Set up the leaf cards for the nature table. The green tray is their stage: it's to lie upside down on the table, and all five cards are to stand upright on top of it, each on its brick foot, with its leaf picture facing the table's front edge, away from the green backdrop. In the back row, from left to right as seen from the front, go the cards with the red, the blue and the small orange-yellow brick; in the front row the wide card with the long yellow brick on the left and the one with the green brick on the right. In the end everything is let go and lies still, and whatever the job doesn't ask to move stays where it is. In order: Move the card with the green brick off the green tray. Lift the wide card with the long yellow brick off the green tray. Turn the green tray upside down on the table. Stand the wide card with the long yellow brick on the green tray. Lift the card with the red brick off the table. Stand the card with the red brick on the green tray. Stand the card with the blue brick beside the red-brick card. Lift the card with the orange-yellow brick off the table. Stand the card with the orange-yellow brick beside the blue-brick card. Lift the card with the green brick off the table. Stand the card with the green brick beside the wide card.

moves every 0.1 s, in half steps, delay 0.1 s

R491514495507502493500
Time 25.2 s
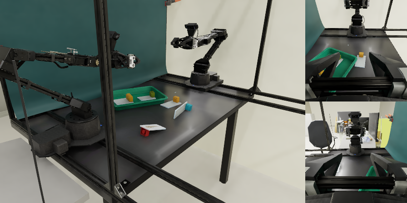C521 R533535575435490425424502565060 L480547510563512577578498437061

R479526489514502486500
R460554481528506467500
R442570479538510456500
R436590482548514444500
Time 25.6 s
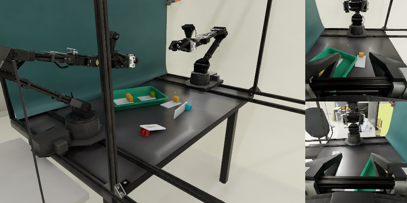C521 R527546573433515427427505568060 L480547510563512577578498437061

R435596486552514438500
R438600494554514436500
R442596499554514436500
R443594505555514434500
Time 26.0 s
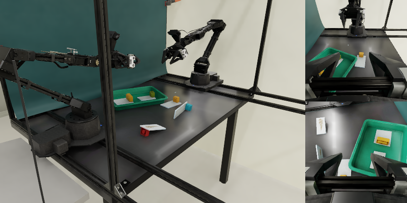C521 R517567571444563447436507577060 L480547510563512577578498437061

R442590509555516434500
R442588515551516434500
R443586519549516434500
R444582525547516431495
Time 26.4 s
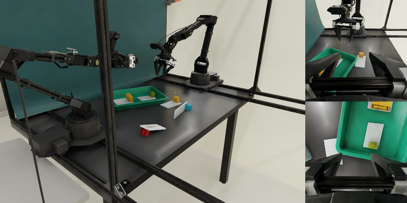C521 R508586574475595479447505584060 L480547510563512577578498437061

R448578528545516431495
R456570527541516433500
R462562527538516436500
R473538519528512453500
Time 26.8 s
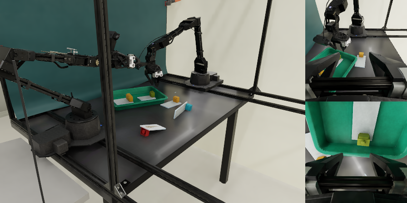C521 R501602579519598507456502590056 L480547510563512577578498437061

R482518514518510470500
R487496504508506487500
R492486499
R492478497
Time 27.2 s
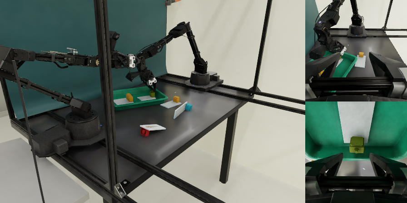C521 R499607581534593515460500592056 L480547510563512577578498437061

R492476497497500506500
R492476497497500506500
R492476497497500506500
R492478497497500506500
R494480497
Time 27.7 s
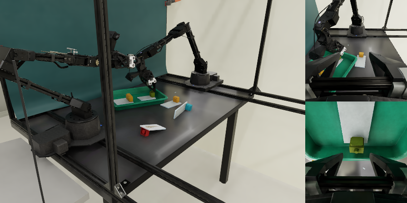C521 R499607581534593515460500592056 L480547510563512577578498437061

R496484498
R498490500
R498496500
hold
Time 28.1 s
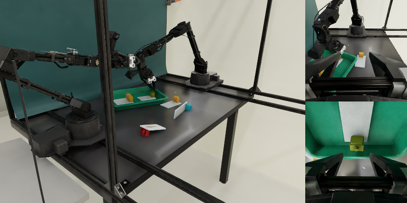C521 R498605581532594514460500592056 L480547510563512577578498437061

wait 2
R496508499
R492518497
R494536499
R496556501
R505562505
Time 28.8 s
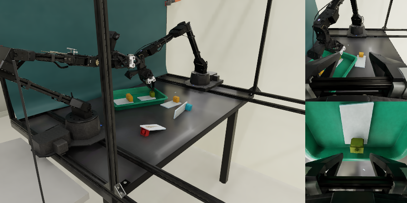C521 R496607580529595513460500592056 L480547510563512577578498437061

R515560510
R517548512
R515538510
R513528510
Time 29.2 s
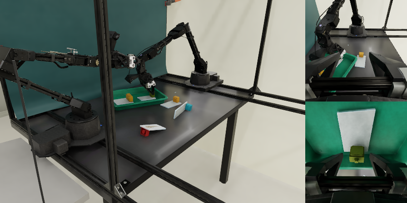C521 R497612580529595513460500592056 L480547510563512577578498437061

R511524507
R511524507503500494492
R511522507502500496492
R511522507503500494491
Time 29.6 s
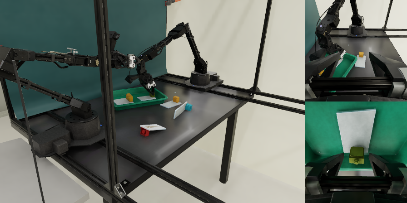C521 R498613580529595513460500592049 L480547510563512577578498437061

R507518505502500496494
R505510505500500498492 L501510508490498501500
R504506502500500498494 L502522516480496501500
R500502502500500500460 L501544536456488500500
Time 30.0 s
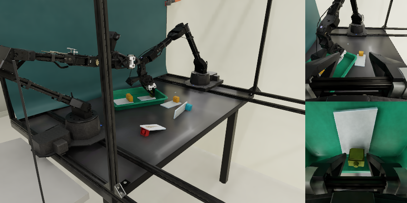C521 R499616581531594514460500592040 L480550510562517577578495438061

R500502500500500500460 L502556551439482500500
R500502498500500500471 L496566562427472501500
R500500498500500500471 L492570563419468500500
R500488498500500500471 L485564569421462504494
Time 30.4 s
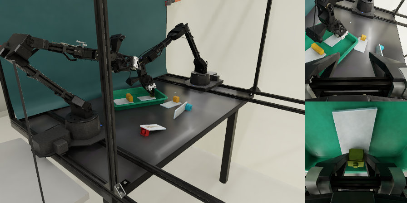C521 R499616581531594514461500592030 L479563519550550571587473458061

R500476498 L483558572421460506494
R505442507496500503490 L477556582426456511495
R508410515491502509490 L472558591426454515500
R537398543492502515490 L466568596431454517500
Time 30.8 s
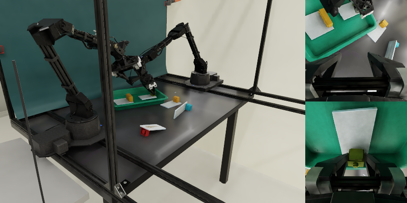C521 R500610582531594513460501592030 L475576532529583548595467500054

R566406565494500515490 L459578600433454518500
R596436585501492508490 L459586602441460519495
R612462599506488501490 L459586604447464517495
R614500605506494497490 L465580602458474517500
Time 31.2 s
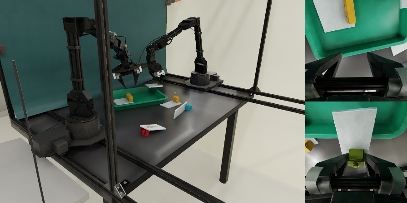C521 R515598596527595513457499590030 L469593548509598515593486534050

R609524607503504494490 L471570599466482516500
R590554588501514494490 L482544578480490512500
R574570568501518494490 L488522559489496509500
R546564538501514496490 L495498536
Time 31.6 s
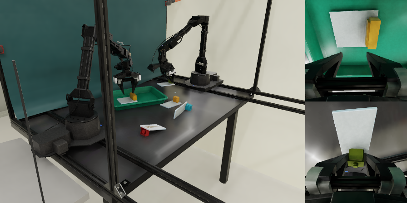C521 R532605612531594513462500592030 L465607561500600497591501542050

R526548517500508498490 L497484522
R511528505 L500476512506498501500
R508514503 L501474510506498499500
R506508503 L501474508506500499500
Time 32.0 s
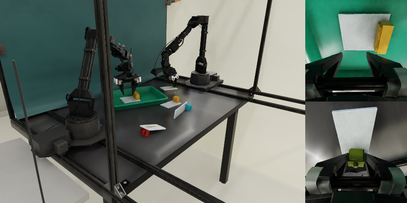C521 R535610614531594512464500593031 L464608563499600495590503543050

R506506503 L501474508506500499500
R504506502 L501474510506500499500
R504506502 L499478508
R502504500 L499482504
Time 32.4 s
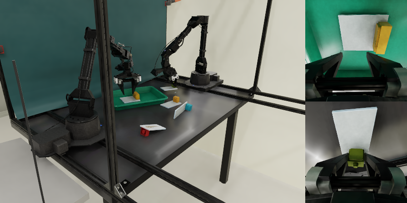C521 R535611614532594512465500594031 L464606564499600497590502543050

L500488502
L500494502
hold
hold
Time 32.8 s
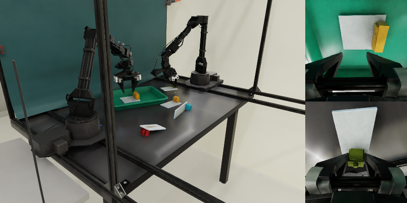C521 R535611614532594512465500594031 L465605564499600498590502543050

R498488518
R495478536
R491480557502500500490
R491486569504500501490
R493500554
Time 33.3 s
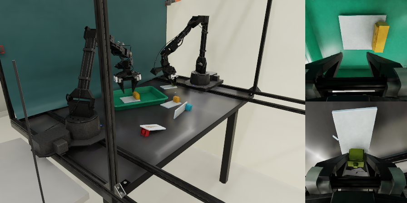C521 R534609622534593512466500594031 L464605564499600498590502543050

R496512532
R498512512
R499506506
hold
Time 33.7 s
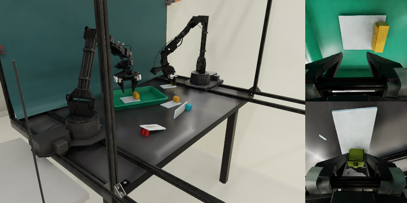C521 R534611626533593513467499594031 L464605564499600498590502543050

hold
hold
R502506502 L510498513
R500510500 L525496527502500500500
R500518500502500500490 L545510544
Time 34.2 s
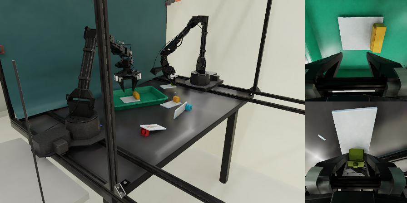C521 R534612626533593513466499594031 L465602567500600500590500544050

R500522500 L562530550500502500500
R502518498 L560550538
R500512498 L546566522
R500506498 L525566507
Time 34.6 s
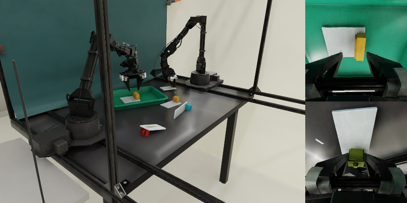C521 R534615627533593514466498594031 L473607575500600501590499544050

L512560502
L508544497
L507536493
R500500498500498500514 L507528491496504501494
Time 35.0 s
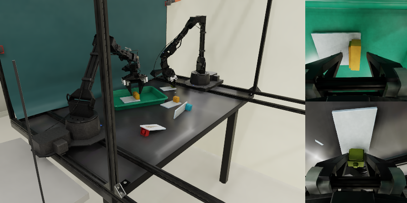C521 R534615627533593514466498594031 L474613576501600502590499544050

R500500498500498500510 L505526489496504503494
R500502498500498500516 L505522489496502503492
R500502500500500500508 L507522489496502501495
R496490498500500500505 L507524489496504501492
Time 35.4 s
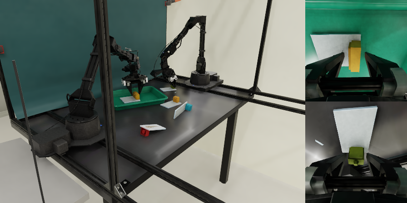C521 R534615626533593514466498594046 L474613577500600502590499544040

R492478497 L508524487496504501494
R483456490501494504500 L505520489496502501492
R470436484503490510500 L503512492496502501495
R461440471507470523500 L501506496498502502468
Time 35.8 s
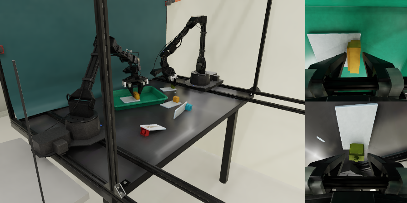C521 R533610625533593516463497593047 L475616575500600501590500543031

R458450462512456534500 L498502498500500500470
R454472448516436546496 L500500500500500500479
R451488441517426555500 L500500502500500500479
R452502435515420558495 L500488500500500500479
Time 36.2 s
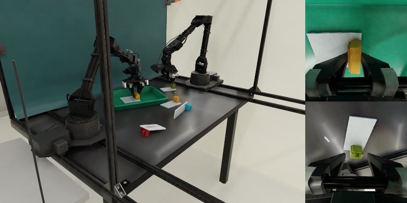C521 R527605618502595532437477574044 L475616575499600500590500543022

R452508431513420560500 L500474500
R459506428509416558500 L510442487499490494490
R465502423505412555500 L519412474498480488490
R470494422506408547495 L537382446493458475490
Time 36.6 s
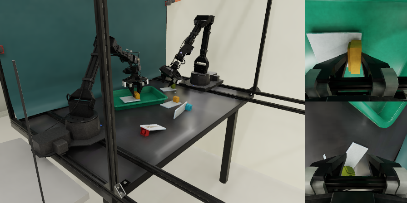C521 R520607606455585527423448536042 L476611573502600497588500547022

R474488418509406541495 L551376418486442468490
R480486421512408536495 L558376396479432463490
R486486424514412532500 L563378387477428463490
R493492441515432522500 L560380381473426462490
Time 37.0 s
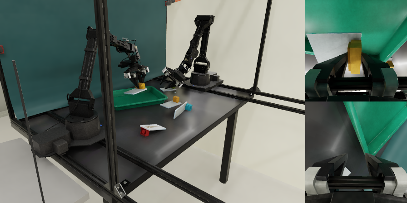C521 R516605592429571498430430490035 L485592557523597491560493579022

R497496457514450516500 L558384378468428464490
R501498476507472507500 L556388376463432461490
R499500490504488502500 L554390376459436458490
L550396379457444458490
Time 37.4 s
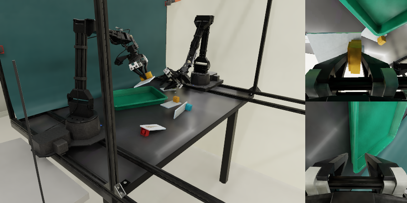C521 R516605587427567486438427471035 L494573536548587488519503598022

L545402383457452460490
L536426408466466469490
L525448433473478476490
L515474464484488486490
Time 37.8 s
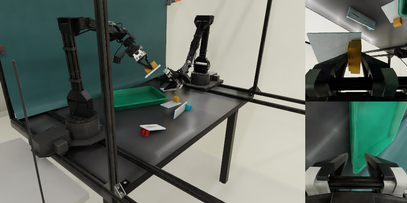C521 R516605587427567485438427471035 L501559519566573485498521598022

L508488485491494493490
L505498495494498497490
L504498497
L504498499
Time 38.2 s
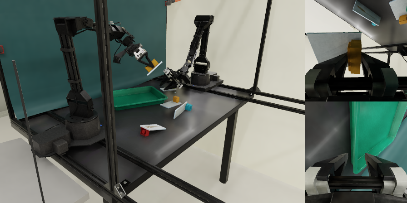C521 R516605587427567486438427471035 L501557518568572485496523597022

L504498499
hold
hold
hold
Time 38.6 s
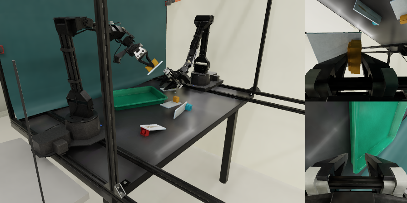C521 R516605587427567486438427471035 L501557518569571485496525597022

hold
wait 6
R493506495
R485514494
R473526491
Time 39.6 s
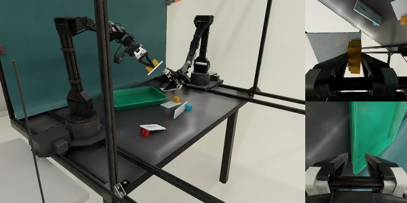C521 R515606586427567486438427472035 L501557518569571484496525597022

R463536487
R465536488
R469530490
R481518494
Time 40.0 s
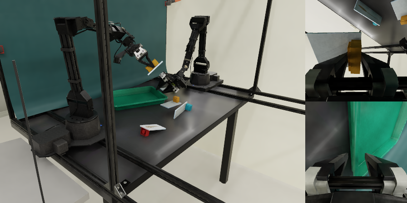C521 R509613584428567486438427472035 L501557518569571484496525597022

R488508496
R494502497
hold
hold
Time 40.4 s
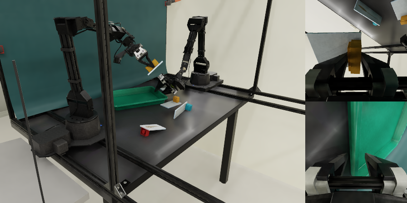C521 R508614584428567486438427471035 L501557518569571484496525597022

hold
R500498500498500502492
R498498500498500502492
R500502502500500500490
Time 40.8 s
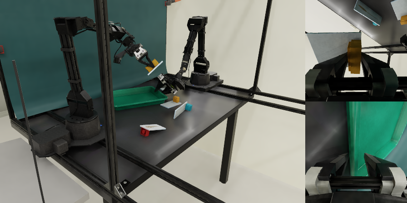C521 R507613584427567485439426472028 L501557518569571484496525597022

R502504502502500500494
R502502502500500500492
R502500500500500500494
R502502500500500500479
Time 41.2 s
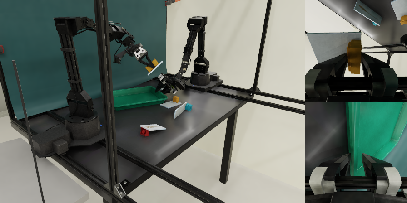C521 R507614584427566485439426472018 L501557518569571484496525597022

R502502500500500498482
R500502500500500500492
R502502500500500500492
R502502500500500500492
hold
R498490502502500498492
R496480503504502497492
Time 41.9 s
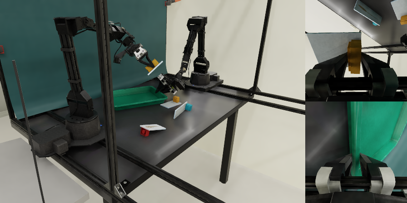C521 R507614584427567486438427471009 L502557518569571484496525597022

R492458499503502492492
R488440496503502490492
R485428492499502490492
R483426488495504491492
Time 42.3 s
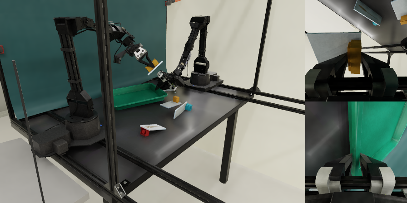C521 R507607585431572490434433465010 L502557518569571484496525597022

R478420483493506491492
R472416482493506491492
R466404482493508489492
R462396485495510489492
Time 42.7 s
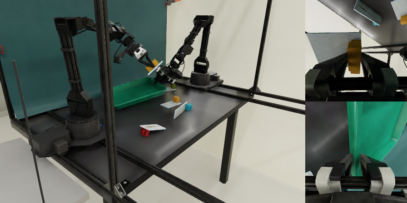C521 R504596584437578493430440462009 L502557518569571484496525597022

R465380491498514482492
R470368498501514474492
R481352506500514466492
R486342512497514463492
